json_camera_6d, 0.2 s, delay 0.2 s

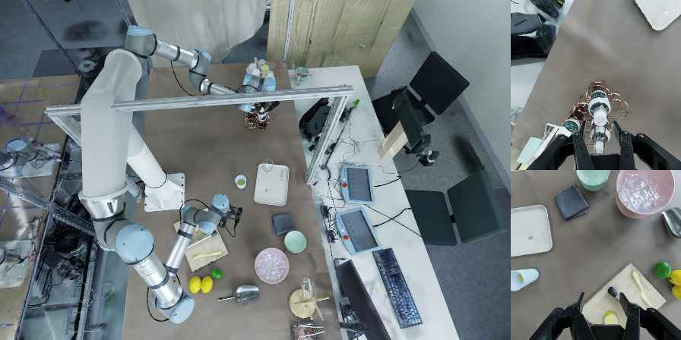R -170 290 1605, 0 46 89, -27 86 -44, 71. L 48 -444 1947, -12 23 97, -76 61 -24, 56. Camera 1770, 0 -46 -89
{"right": {"position": [-0.170, 0.290, 1.605], "rotation": [0.964, 0.238, -0.118, -0.265, 0.857, -0.443], "gripper": 0.071}, "left": {"position": [0.048, -0.444, 1.947], "rotation": [0.641, 0.761, -0.102, -0.758, 0.606, -0.241], "gripper": 0.056}}

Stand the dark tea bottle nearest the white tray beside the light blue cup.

{"right": {"position": [-0.170, 0.290, 1.606], "rotation": [0.964, 0.237, -0.118, -0.265, 0.857, -0.443], "gripper": 0.072}, "left": {"position": [0.045, -0.435, 1.973], "rotation": [0.640, 0.762, -0.100, -0.758, 0.605, -0.243], "gripper": 0.046}}
